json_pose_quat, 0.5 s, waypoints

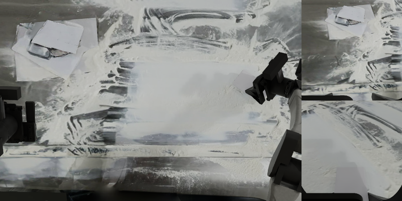R 584 -379 51, 57 67 -47, 78 -63 5, 57. L 336 302 221, 72 0 -70, 0 -100 -1, 74. Camera -64 -56 1140, 47 1 -88, 3 -100 0
{"right": {"position": [0.584, -0.379, 0.051], "rotation": [0.202, -0.769, -0.383, -0.471], "gripper": 0.057}, "left": {"position": [0.336, 0.302, 0.221], "rotation": [0.002, -0.921, 0.003, -0.390], "gripper": 0.074}}

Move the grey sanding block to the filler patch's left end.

{"right": {"position": [0.583, -0.369, 0.039], "rotation": [0.215, -0.754, -0.395, -0.478], "gripper": 0.019}}
